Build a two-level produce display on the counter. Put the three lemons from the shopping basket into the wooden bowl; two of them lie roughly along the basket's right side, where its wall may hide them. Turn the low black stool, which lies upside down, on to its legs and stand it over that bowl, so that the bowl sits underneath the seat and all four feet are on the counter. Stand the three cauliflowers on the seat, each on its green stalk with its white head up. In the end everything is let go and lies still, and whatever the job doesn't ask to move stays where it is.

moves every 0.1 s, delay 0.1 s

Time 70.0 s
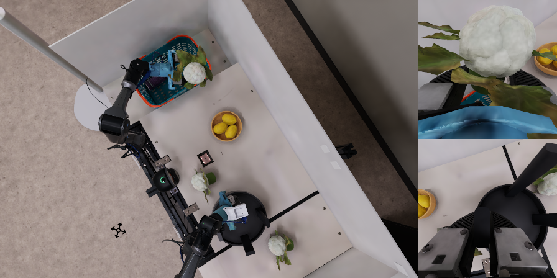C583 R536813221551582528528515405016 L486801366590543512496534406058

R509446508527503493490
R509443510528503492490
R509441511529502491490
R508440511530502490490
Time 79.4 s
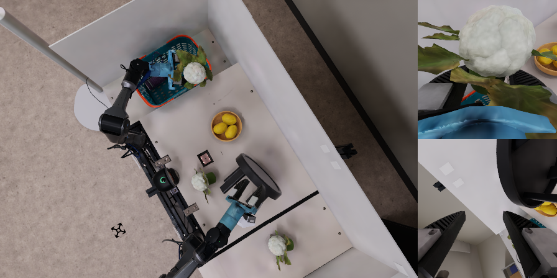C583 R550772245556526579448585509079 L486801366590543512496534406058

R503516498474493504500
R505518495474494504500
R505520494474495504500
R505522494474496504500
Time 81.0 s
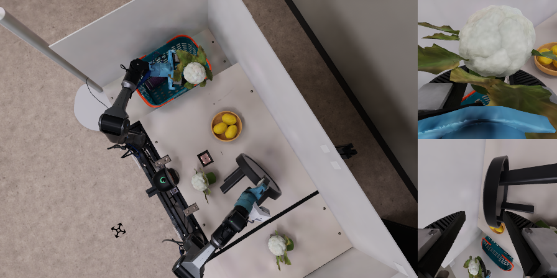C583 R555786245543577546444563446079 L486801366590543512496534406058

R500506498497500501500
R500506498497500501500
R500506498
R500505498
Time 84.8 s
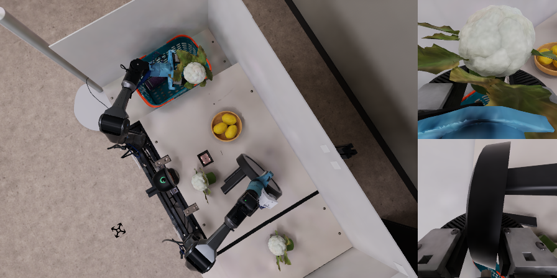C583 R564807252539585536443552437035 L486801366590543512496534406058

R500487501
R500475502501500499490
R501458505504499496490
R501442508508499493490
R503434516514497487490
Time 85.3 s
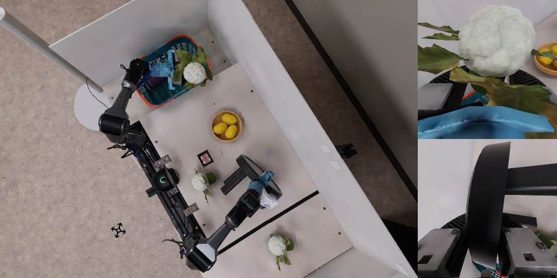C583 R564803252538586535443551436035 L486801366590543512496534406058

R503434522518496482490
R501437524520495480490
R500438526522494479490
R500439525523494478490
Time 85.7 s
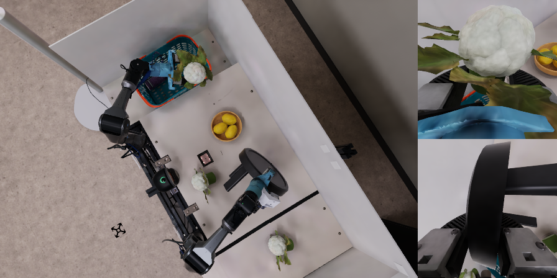C583 R565791258547574548454567443035 L486801366590543512496534406058

R499439524523494478490
R497438524524494478490
R495437524525493478490
R491437522526493478490
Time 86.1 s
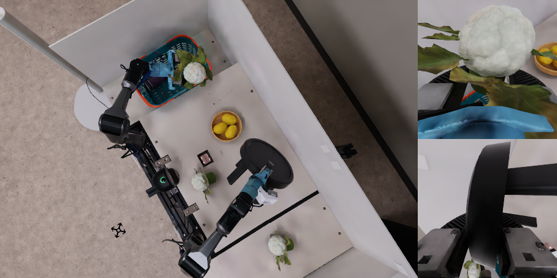C583 R564785264554556562468582453035 L486801366590543512496534406058

R487436521527493478490
R483434520528492479490
R480433519529492480490
R478432520530491480490
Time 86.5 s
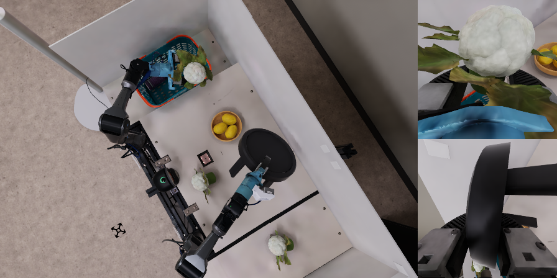C583 R561780270556536574484593467035 L486801366590543512496534406058

R475431520530491481490
R480436514525493484490
R480437511523493486490
R481440509522493488490
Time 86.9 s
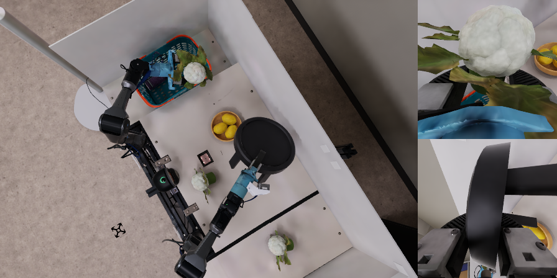C583 R556776275553518583496598482035 L486801366590543512496534406058

R481443508522493488490
R482445507520494489490
R482447507519494490490
R483449506517495491490
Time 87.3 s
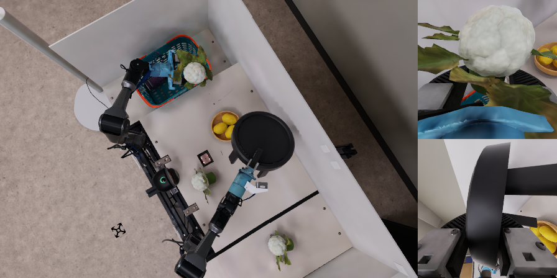C583 R553772277550507586502600491035 L486801366590543512496534406058

R484451505517495492490
R484453505517495492490
R485452504517495492490
R487453503516495493490
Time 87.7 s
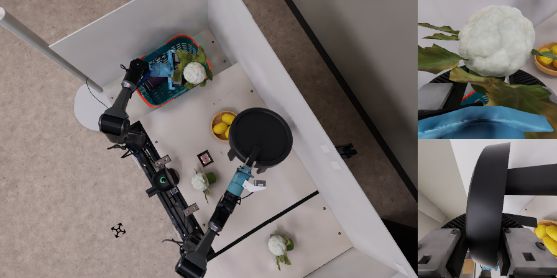C583 R550771279547502588504600496035 L486801366590543512496534406058

R489453501514496494490
R489454499513497494490
R490454499513497494490
R491454498513498494490
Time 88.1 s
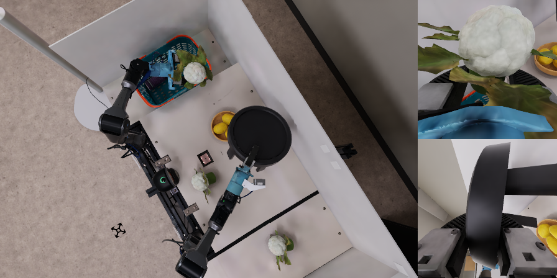C583 R550771280546501589505600497035 L486801366590543512496534406058

R491454498513498494490
R492458498512498494490
R494465497510499495490
R496476497506499497490
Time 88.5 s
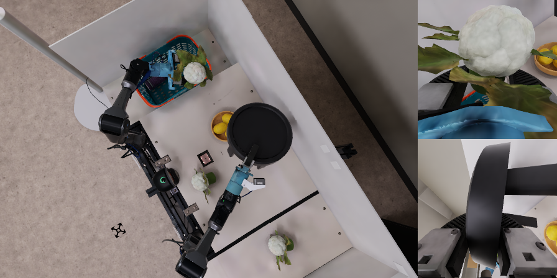C583 R548763280544491589509599506035 L486801366590543512496534406058

R498489498
hold
R501505500
R501506500
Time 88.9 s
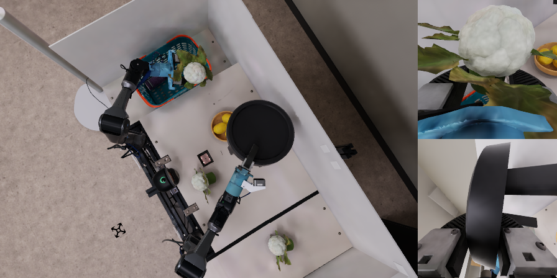C583 R547759280544487589510599510035 L486801366590543512496534406058

R501506500
R500506501
R500505501
R501504500
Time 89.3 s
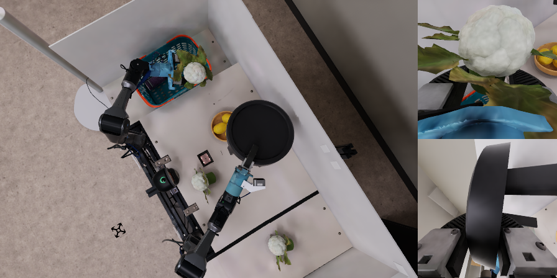C583 R547759280543488589510599509035 L486801366590543512496534406058

R501503500
hold
hold
hold
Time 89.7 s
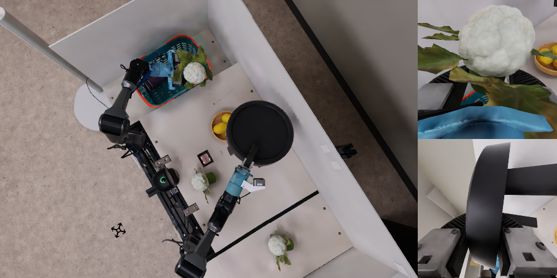C583 R547760280543488589510599508035 L486801366590543512496534406058

hold
R492504510501498500490
R485508519501495500490
R477512528501493500490
R474516533502491501490
R479512527502493501490
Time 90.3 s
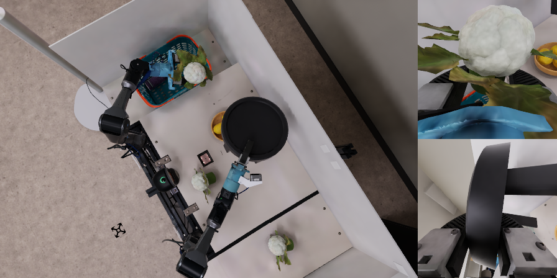C583 R541764287537489592509599508035 L486801366590543512496534406058

R480511526503494501490
R478511526503494501490
R482507523504495500490
R481512523503494500490
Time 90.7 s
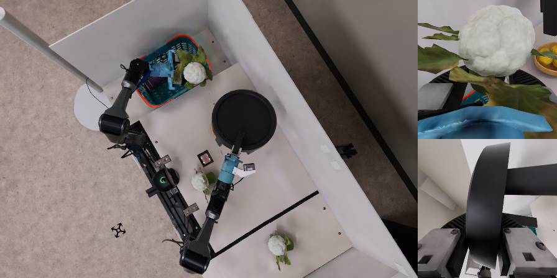C583 R533770295530490595506599509035 L486801366590543512496534406058

R481516523504494500490
R484513520504495500490
R488521516503497500490
R491529512503498500490
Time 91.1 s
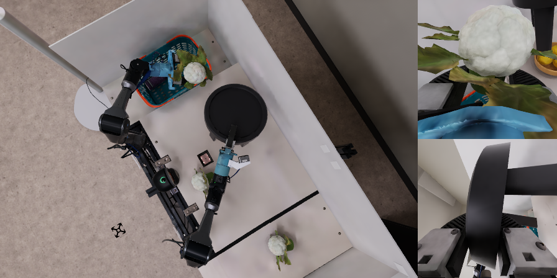C583 R527777301524489596505599510035 L486801366590543512496534406058

R495527508
R498533505
R500537504
R501532502
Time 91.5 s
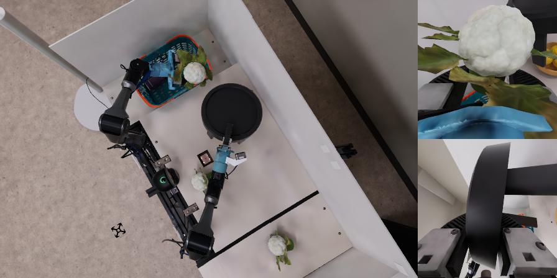C583 R526788304523488597505599511035 L486801366590543512496534406058

R501533501
R501534499
R500530498
R500527498
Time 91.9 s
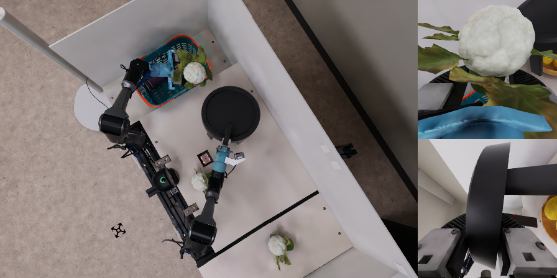C583 R525800304523488597505599511035 L486801366590543512496534406058

R500520498
R501514498
R501507498
R501500498
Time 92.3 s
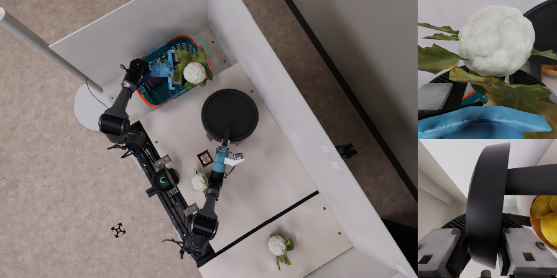C583 R525807304522488597504599511035 L486801366590543512496534406058

R501502496501500499540
R500506495499500500540
R500511493497501500539
R500525493492501502519
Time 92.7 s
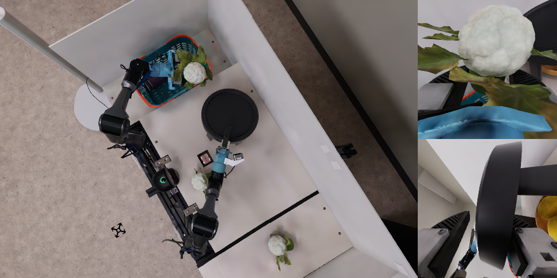C583 R525802303522482596506598517075 L486801366590543512496534406058

R500537491488501503505
R500542490486501503500
R501540493487501503500
R501539493487501503500
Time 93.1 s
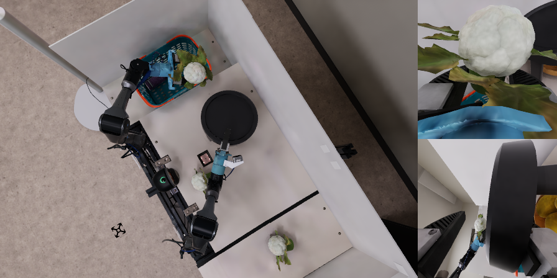C583 R524804300522485596505599514080 L486801366590543512496534406058

R501539493486501503500
R501540492486501503500
R501537493487501503500
R502536492487501503500
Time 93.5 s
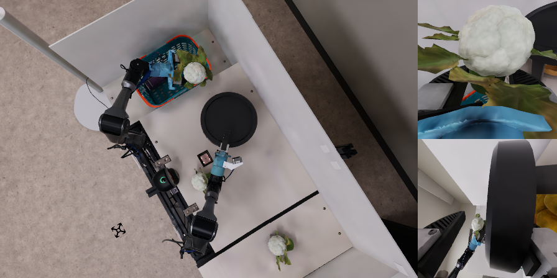C583 R524807299522489597504599511080 L486801366590543512496534406058

R502536492487501503500
R501536491487500503500
R502535492488500503500
R502532493489501502500
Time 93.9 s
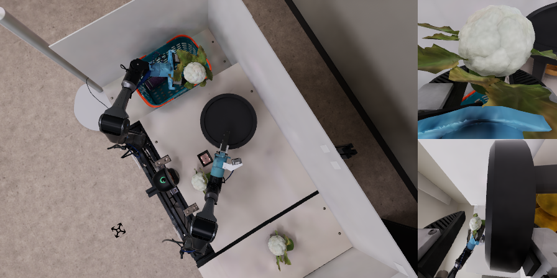C583 R524809298522492597503600508080 L486801366590543512496534406058

R502530495489501502500
R502529495490501502500
R502529495490501502500
R502529495490501502500
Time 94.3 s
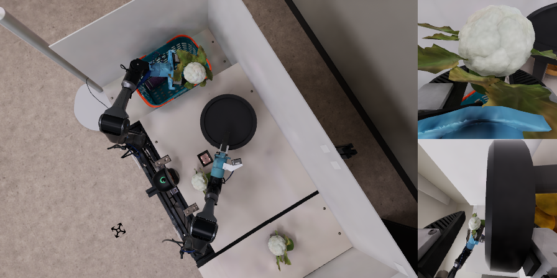C583 R524810297522493597503600506080 L486801366590543512496534406058

R502525496491501501500
R502524497492501501500
R502519498494500501500
R501512499496500501500
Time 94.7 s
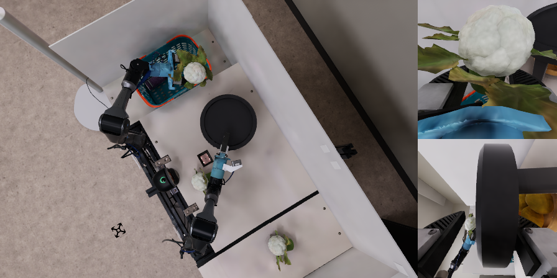C583 R524814296523499597502600501080 L486801366590543512496534406058

R501508500
R499506501
R499504501
R499503501
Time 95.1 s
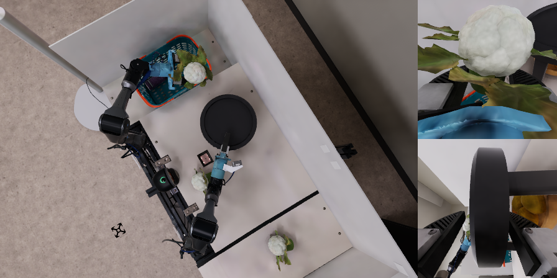C583 R525816296523501597502600499080 L486801366590543512496534406058

R499501501
hold
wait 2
R497500490 L508498493498503499490
R496500480 L517495485497505499490
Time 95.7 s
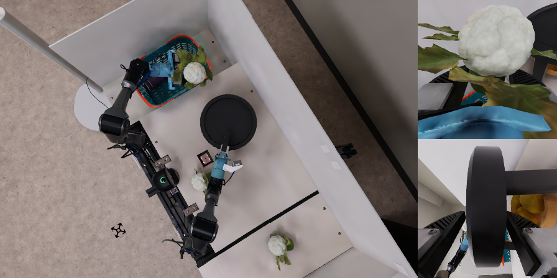C583 R524817296523502597502600498080 L486801365590543512496533406058

R495499474500501500500 L525492477495507498490
R497491472 L531490471493508497490
R498487477503501499500 L528491474494507497490
R503487478503502498500 L529490473494507497490
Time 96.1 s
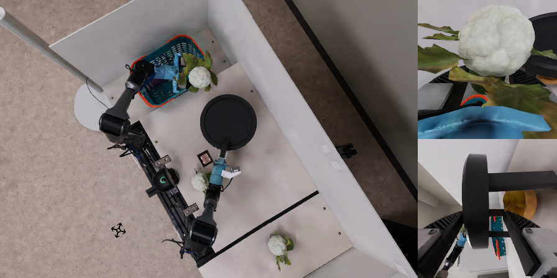C583 R523820287524506597500600494080 L495800358591542502489527404058

R506488477502502498500 L530489472494507497490
R508489477502502497500 L530490473493507497490
R516490476501503496500 L531492473493507497490
R524490475501505495500 L532494473492507497490
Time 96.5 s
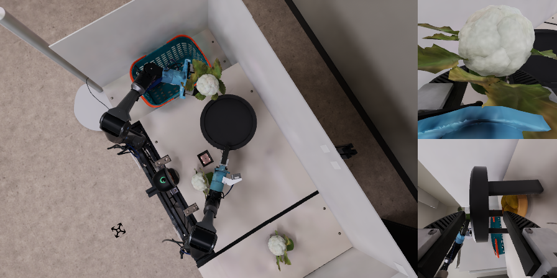C583 R526819280526507596501600493080 L504796348592538491481521404058

R527490476501506495500 L530496475493506498490
R531491476501506494500 L529499476493506498490
R533491477500506493500 L529501476493506498490
R536491477500507493500 L530503475493506498490
